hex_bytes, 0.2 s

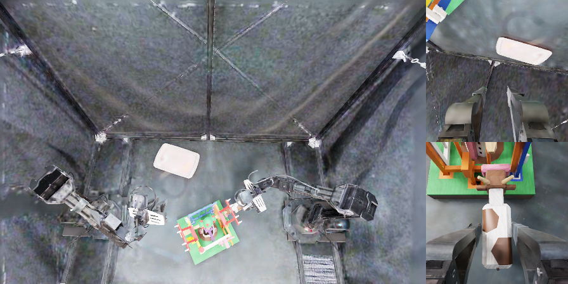R 162 1160 248, -55 79 -26, -44 -1 90, 36. L -181 1017 233, 37 55 75, -93 28 25, 30. Camera 1249, 3 90 44, 100 -3 0

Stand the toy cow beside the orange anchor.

7FB7FA800800800800FFF80080080080080080088D
